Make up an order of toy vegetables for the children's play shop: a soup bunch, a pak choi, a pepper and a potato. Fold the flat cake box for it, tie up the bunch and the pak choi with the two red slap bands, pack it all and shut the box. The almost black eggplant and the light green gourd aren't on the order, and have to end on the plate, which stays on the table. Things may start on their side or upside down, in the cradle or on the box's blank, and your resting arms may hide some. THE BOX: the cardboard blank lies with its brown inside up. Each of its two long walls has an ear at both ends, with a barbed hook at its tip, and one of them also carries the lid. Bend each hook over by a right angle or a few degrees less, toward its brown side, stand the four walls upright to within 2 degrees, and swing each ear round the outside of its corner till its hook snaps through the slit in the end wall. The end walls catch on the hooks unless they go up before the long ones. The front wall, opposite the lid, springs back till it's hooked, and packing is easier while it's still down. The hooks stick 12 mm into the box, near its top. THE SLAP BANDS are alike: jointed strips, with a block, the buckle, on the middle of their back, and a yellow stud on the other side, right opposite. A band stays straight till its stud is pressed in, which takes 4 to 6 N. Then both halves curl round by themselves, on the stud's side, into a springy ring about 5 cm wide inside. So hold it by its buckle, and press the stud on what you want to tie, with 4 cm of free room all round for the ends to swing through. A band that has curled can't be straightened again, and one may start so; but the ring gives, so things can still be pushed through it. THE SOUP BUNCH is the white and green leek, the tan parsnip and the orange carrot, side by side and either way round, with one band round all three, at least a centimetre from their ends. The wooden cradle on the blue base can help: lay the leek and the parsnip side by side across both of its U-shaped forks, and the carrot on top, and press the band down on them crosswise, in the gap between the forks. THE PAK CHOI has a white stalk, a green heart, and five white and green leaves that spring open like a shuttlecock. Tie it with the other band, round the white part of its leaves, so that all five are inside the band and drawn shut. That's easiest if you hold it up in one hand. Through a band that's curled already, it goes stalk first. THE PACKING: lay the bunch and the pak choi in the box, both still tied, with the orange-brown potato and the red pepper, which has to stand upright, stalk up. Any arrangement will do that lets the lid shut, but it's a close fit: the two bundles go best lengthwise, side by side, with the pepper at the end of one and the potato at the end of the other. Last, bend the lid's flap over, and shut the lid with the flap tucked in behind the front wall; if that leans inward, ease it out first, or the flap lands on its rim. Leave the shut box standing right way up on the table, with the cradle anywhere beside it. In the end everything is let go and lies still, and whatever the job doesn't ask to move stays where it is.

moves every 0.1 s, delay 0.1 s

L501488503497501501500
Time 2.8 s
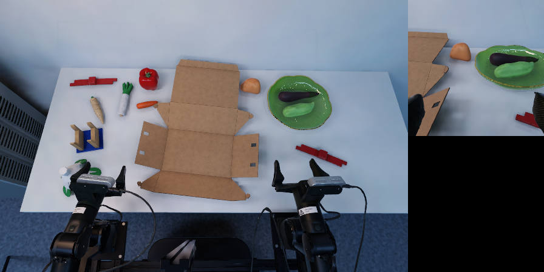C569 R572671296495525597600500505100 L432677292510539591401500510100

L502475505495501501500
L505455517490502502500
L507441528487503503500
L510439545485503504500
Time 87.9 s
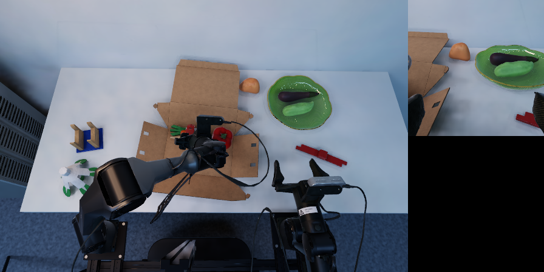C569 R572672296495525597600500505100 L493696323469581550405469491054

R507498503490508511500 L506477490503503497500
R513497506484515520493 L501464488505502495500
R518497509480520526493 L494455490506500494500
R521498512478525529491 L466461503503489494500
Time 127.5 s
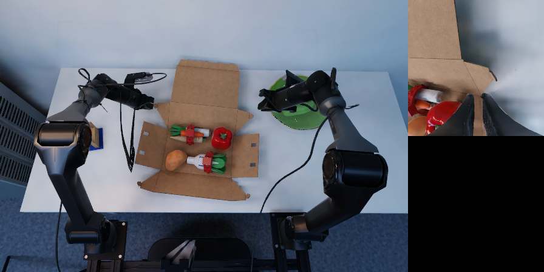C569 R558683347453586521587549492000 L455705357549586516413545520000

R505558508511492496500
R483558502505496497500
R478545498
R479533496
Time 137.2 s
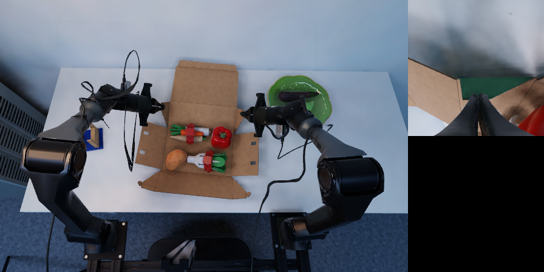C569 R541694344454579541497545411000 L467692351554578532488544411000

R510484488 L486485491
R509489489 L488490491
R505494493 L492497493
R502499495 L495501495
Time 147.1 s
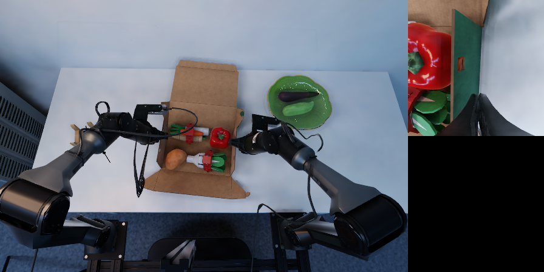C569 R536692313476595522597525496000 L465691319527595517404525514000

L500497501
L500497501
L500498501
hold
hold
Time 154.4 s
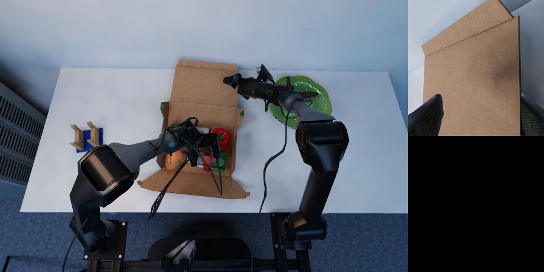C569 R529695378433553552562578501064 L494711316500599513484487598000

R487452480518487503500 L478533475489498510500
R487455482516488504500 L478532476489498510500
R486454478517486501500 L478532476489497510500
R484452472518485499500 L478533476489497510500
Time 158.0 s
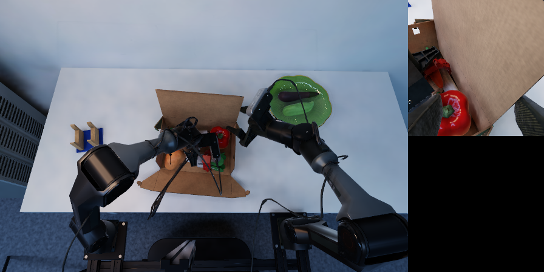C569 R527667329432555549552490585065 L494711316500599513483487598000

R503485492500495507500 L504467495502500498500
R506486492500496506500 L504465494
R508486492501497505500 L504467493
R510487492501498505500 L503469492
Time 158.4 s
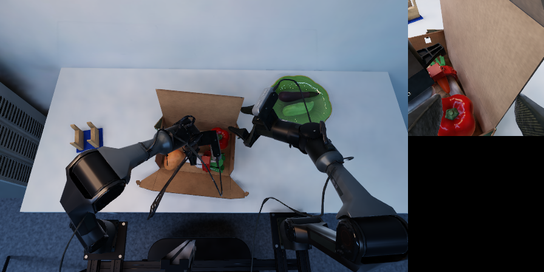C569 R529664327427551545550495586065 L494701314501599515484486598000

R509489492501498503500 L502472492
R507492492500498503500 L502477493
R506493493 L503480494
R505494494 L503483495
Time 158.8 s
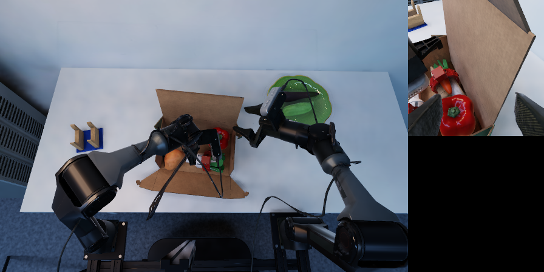C569 R531662326425548545550496587065 L493695313501599515484486598000

R504495494500498501500 L503484495
R504495494 L503484495
R504495494500499502500 L504484495
R504495495 L504484495
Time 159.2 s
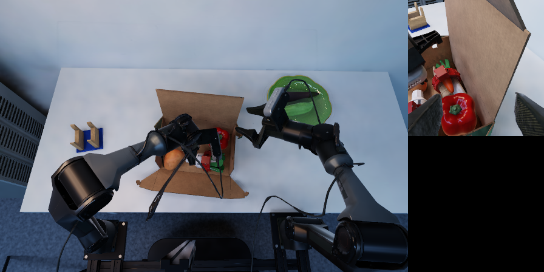C569 R533661325424547544549497587065 L493692312501599515484486598000

R503495496 L504487496
R501496496 L503490497
R500496496 L503492498
R500497497 L504493498
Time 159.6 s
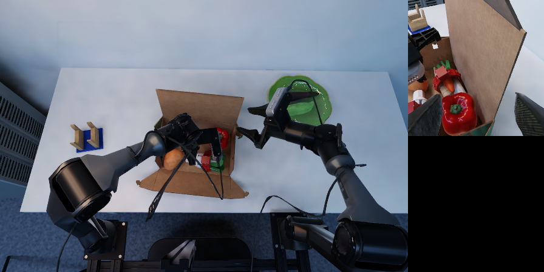C569 R533660325423547544549497587065 L493690312501599515485485598000

R500497497 L504493498
R500498497 L503493498
R500497497 L503493498
R500497497 L503493498
R500498497 L503493498
R500498497 L503493498
R500497497 L503495498
R500497497 L503497498
R500497497 L502498499
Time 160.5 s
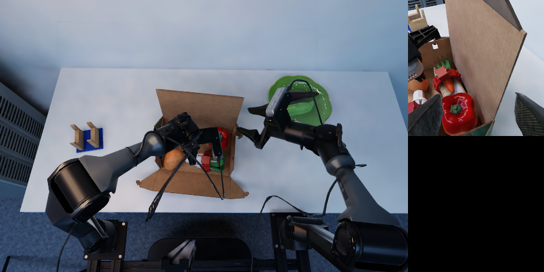C569 R533660325423547544549497587065 L494689312501599515484485598000

R500498497
R500497497
R500498497
R501498498
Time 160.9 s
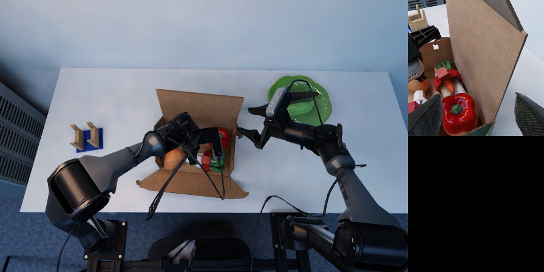C569 R533660324423546544548497587065 L494688311502599515484485598000

R501499498
R501499498
R500499498
R500499498
R500499498
R500499498
R500499498
R500499498
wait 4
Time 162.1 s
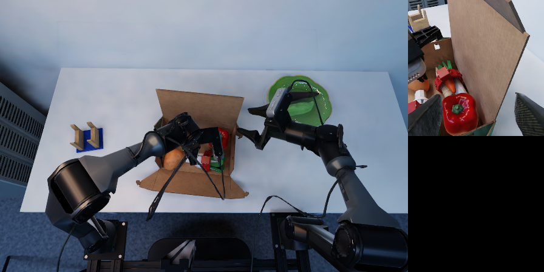C569 R533660324423546544548497588065 L494688311502599515484485598000

hold
R500503499493502500494 L489496504499498500500
R500506498486503500494 L479491509498496499500
R502512498475509499486 L459483514498493497500
R504516500469513498489 L442477518497490497500
R508524502465518497483 L428474513497488495500
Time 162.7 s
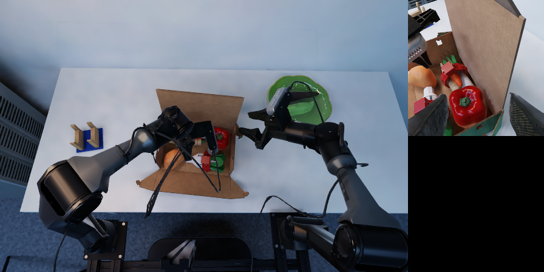C569 R534662322426556538554516582050 L485682315504599514475487596000

R512532505464521495488 L423472508497487494500
R514537507465524493480 L421475504496483490500
R514540508466526492485 L421478503495478487500
R516541509469528491478 L431488507494472484500
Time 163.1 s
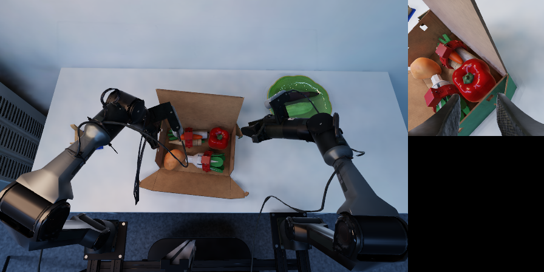C569 R538673321438574526573542554025 L459672319512598513454494589000

R517541511472530490485 L441497511492468482500
R516543513477530490483 L457508518492466480500
R515544514481528490490 L468515523492465478500
R510539512490518493500 L493532527490466479500
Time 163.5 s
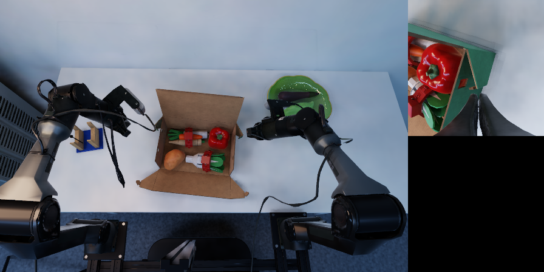C569 R543687323454587518589544514000 L442671324528595514425512565000

R505533510496509496500 L514545529488467480500
R501521507500503498500 L531553523487472484500
R499512505 L539555516487477488500
R498506504 L535545508489484492500
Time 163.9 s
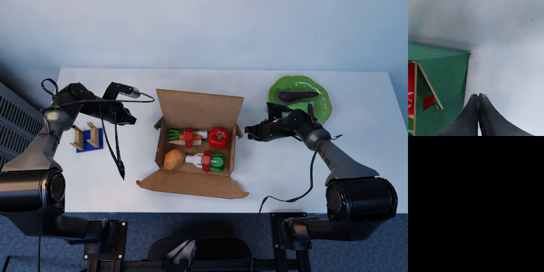C569 R545694324459589518591541504000 L450685332541590513413534536000

R498504504 L527536504492488495500
R498504504 L513522502495492498500
R498504504 L505513500497496500500
R498504504 L500508499
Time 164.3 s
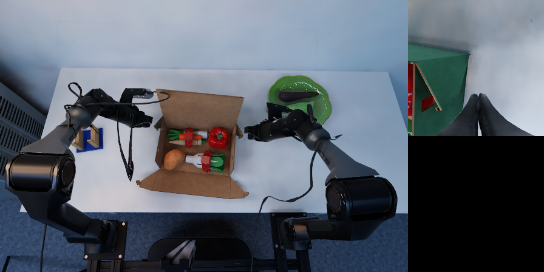C569 R545695324459589518591541505000 L457692333544589512412540525000

R498503503 L499507499
R499501502 L498507499
L498507499
L498507499
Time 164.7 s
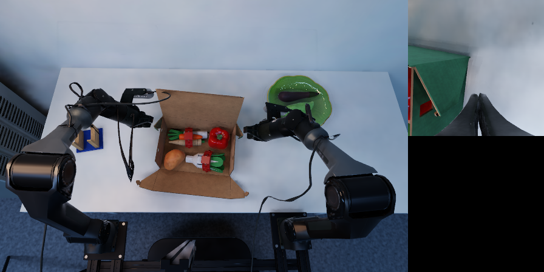C569 R544695325459589519591541505000 L457692333544589512412540524000

L498507499
L498507499
L498506499
L499504499
L499502499
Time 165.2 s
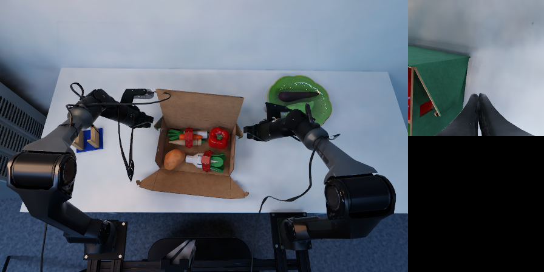C569 R544695325459589519591541505000 L457694333543589511411540523000

L499502499
L499502499
L499501499
L499501499
L499501499
L499501499
L499501499
L499501499
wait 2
R493500500 L506501497
R487500500 L513501496499500499500
R483500498 L518500493
R483499497499501501500 L519498492499500498500
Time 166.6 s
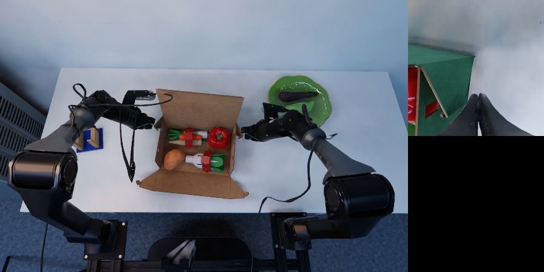C569 R541696324459589518591541506000 L459695332543590510412540524000

R485499496 L519498491498500498500
R486500495498501501500 L519497491
R486500495 L520497489499502498500
R487500494497500501500 L520497487499504498500
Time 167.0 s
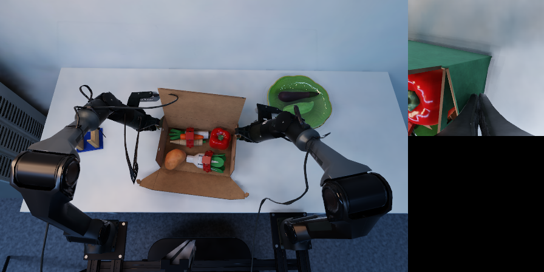C569 R536696323458589518591542504000 L463695331544589510411541519000

R488500495 L521496486498505497500
R486500494497499502500 L523496484497506496500
R483500492496499503500 L527496481496507495500
R480499491496499504500 L529496479495508494500
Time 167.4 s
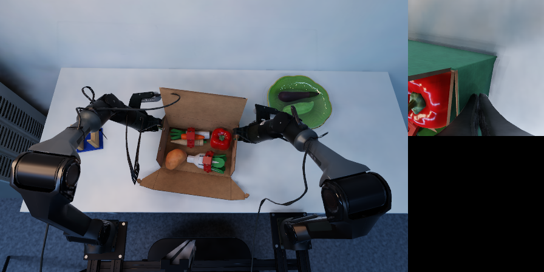C569 R535696323459589518591541503000 L465695330545589510411543515000

R480498491495499505500 L529496478495509494500
R479498491496499505500 L528496476495510495500
R479498491496498505500 L525497477496511496500
R480498491496498504500 L522498478497511497500
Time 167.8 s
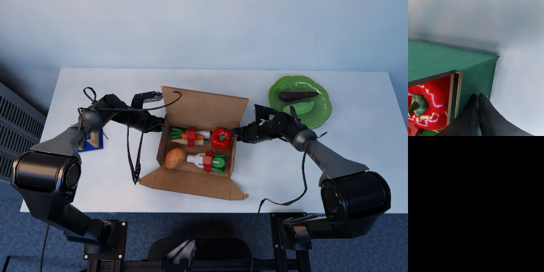C569 R535696323458589517591542501000 L467694330548587510413547511000

R480498491497498504500 L520499478497512498500
R480498491497497504500 L520499478497512498500
R484498493498497503500 L516499482498512499500
R487498494499497502500 L512499484500511500500
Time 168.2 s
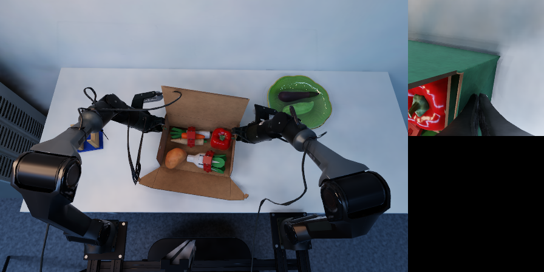C569 R535696323458589518591542500000 L467694330548587510413547511000

R493498498501497500500 L504500491503511503500
R498498500503496499500 L497500496506510505500
R498498500502496499500 L497500497506510505500
R503497500502497499500 L493498498505510505500
R508496500502498499500 L492497498504509504500
R511495500502498498500 L491495498504508503500
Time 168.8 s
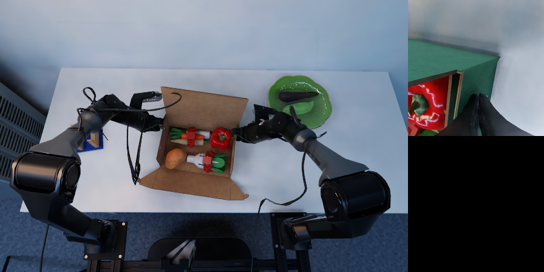C569 R535696323458589518591542504000 L464695331544589512411542516000

R512494500502499498500 L492494499504507502500
R509495498 L495493498503506501500
R509495497 L494493499502504501500
R510495496 L493493499
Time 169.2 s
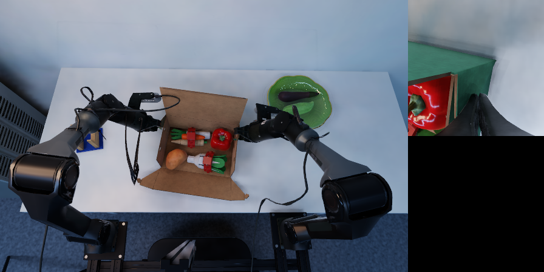C569 R537695324459589519591541505000 L463694330543589511411540522000

R512495496 L491492500
R512494495 L491492501
R511495495 L492492501
R509496495 L495492501
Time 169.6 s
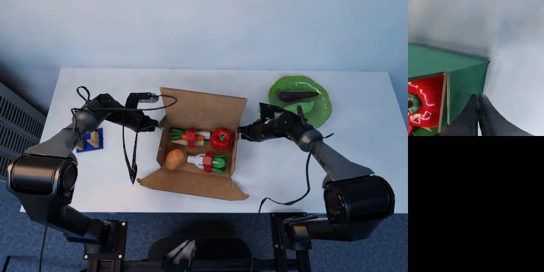C569 R539694324459589520591541504000 L460694330543590511411540522000

R506497495 L497492501
R504498495 L498493501
R504498495 L499493502
R504498496 L499493502
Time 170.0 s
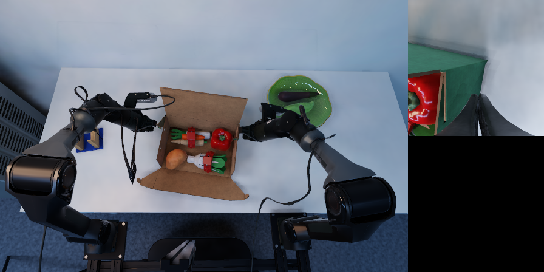C569 R540694324459589520591541505000 L459694330543590511411540522000

R504497496 L499493502
R504497496 L499493502
R503497496 L499493502
R504498496 L500494502
R504498496 L500496502
R504498496
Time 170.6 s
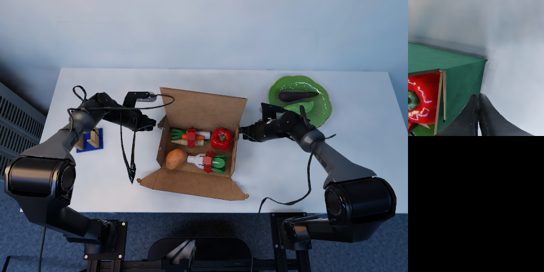C569 R540694324459589520591541505000 L459692330543589511411540523000

R503497496
R503497496
R503498497
R503499498
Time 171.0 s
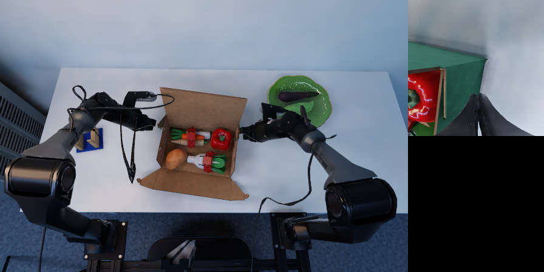C569 R540693324459589520591540505000 L459692330543589511411540523000

R503499498
R502499498
R502499497
R502499497
R502499498
R502499498
R502499498
R502499498
R502499498
R502499498
R501499498
hold
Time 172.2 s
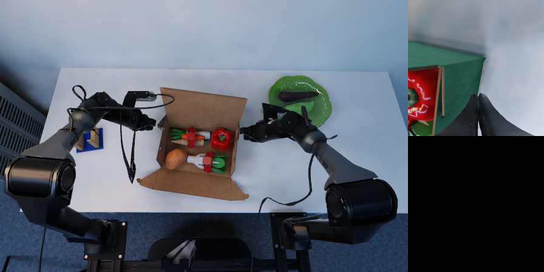C569 R541693323460589520591540505000 L459692330543589511411540524000

hold
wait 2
R498503499500502500500 L504504505500501500500
R496507498500504500500 L509507511500503500500
R489507499500504500500 L512508511499504499500
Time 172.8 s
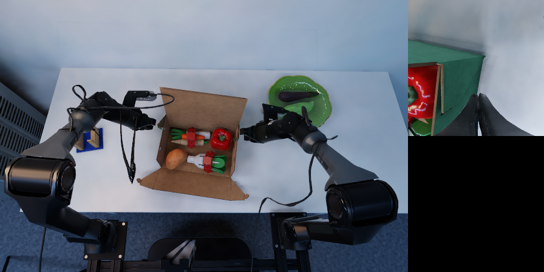C569 R541694322460590519592540504000 L459692332543589512411540524000

R484505502501503500500 L514509506498503499500
R484502503 L516507497497502499500
R488502502500502501500 L519504491496502498500
R491503501499501501500 L519504489496501498500
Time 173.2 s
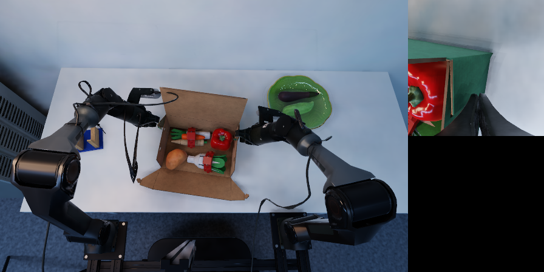C569 R537695321460589520591541502000 L463693334544589510412540527000

R492503500498501501500 L520504487496501498500
R493503500 L520505486496501498500
R492503499498501502500 L520505484496503498500
R489502498498500503500 L521505482496504498500
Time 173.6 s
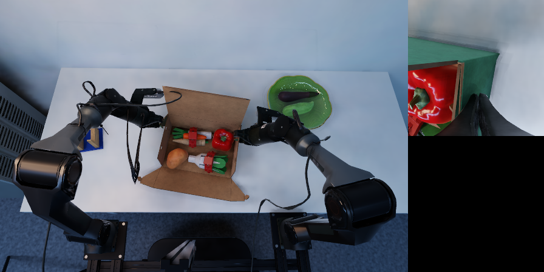C569 R537695321460590520591541500000 L465693333545589510412542523000

R488502498497500503500 L522506479495505497500
R485502497497500504500 L526505477494506496500
R482501496496500505500 L528504475493507495500
R480500496496501506500 L530503473492508495500
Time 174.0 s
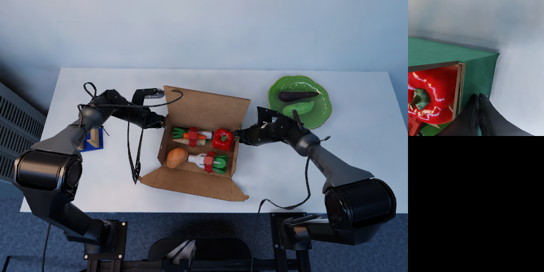C569 R537695321460590519591541500000 L467692332547588510413545519000

R477499495495501507500 L531503470491509494500
R476499495495501508500 L531504469491510494500
R476498494495500508500 L530504469491510495500
R477498494496499507500 L528505469492510496500
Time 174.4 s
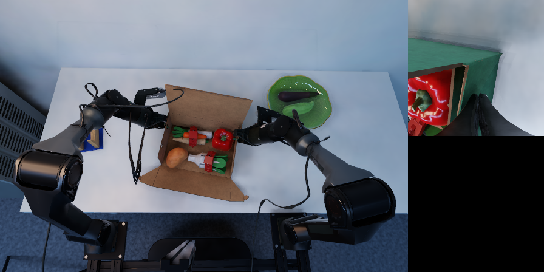C569 R535695321458589519590543497000 L470691332550586509414548517000

R479498494497498505500 L526506470492510496500
R479498494497498505500 L522507472493511498500
R479498494497498505500 L522507472494511498500
R483499495498497503500 L517508475495511500500
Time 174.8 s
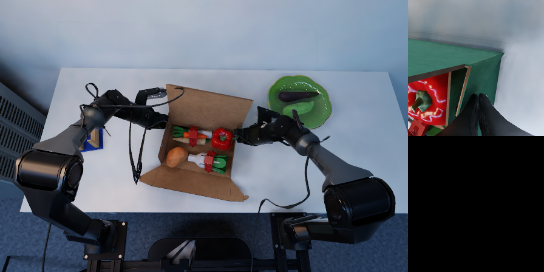C569 R535695321457588519590544496000 L471691331552585509415550516000

R487499497499497502500 L512509479497511501500
R494500499501497500500 L503510486500510504500
R500501501502496498500 L495511493503509507500
R500501502502496498500 L496511493503509507500
R505500502503497497500 L492509495504508506500
R509499502503498498500 L490507497503507505500
